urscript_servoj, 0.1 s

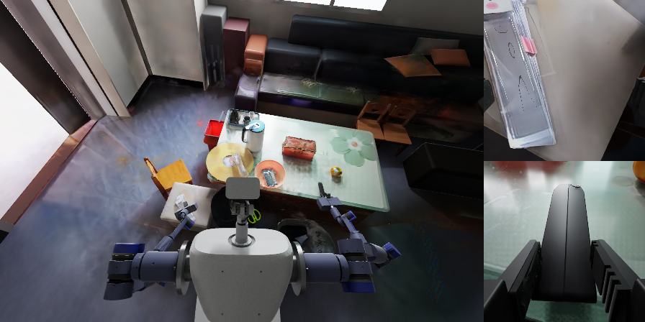R joints -40 43 63 -61 4 -11 47, 584 -623 50, 89 6 -45, 6 -100 0, 29. L joints 31 89 -64 -53 18 36 -65, 512 373 -52, 57 4 -82, 37 -91 21, 82. Camera -116 18 1504, 56 -2 -83, 0 -100 3
servoj([-0.6955, 0.7552, 1.1049, -1.0589, 0.0661, -0.1998, 0.8142]) # right
rq_move(165) # right
servoj([0.5344, 1.5616, -1.1113, -0.9252, 0.3169, 0.6296, -1.1311]) # left
rq_move(0) # left

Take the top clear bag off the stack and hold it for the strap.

rq_move(196) # right
servoj([0.4410, 1.5570, -1.0830, -0.7760, 0.3093, 0.6413, -1.2223]) # left
